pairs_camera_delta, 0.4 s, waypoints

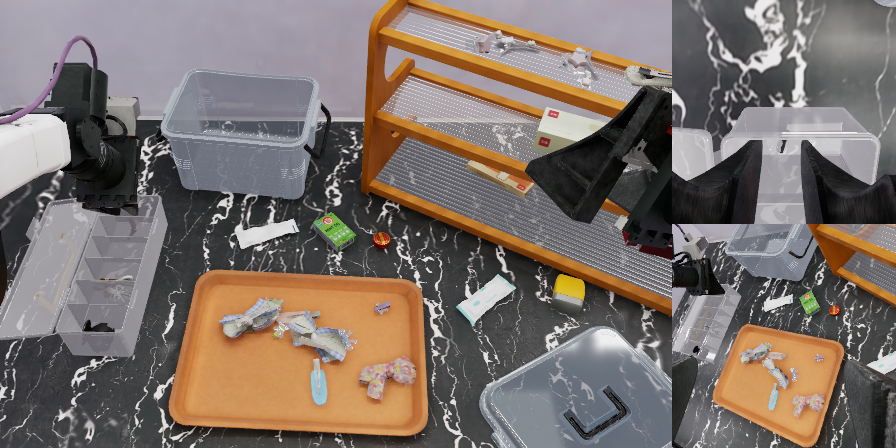R 202 -41 528, -42 -53 74, 82 12 56, 92. L -305 -24 922, 2 16 99, 100 1 -2, 23. Camera 734, 0 -65 -76

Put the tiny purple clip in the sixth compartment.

R: position x=+0 y=+0 z=+0 rotation rx=+0.1 ry=+0.0 rz=+0.0 | L: position x=+5 y=-47 z=-55 rotation rx=+0.0 ry=+0.1 rz=+0.7 grip=-1
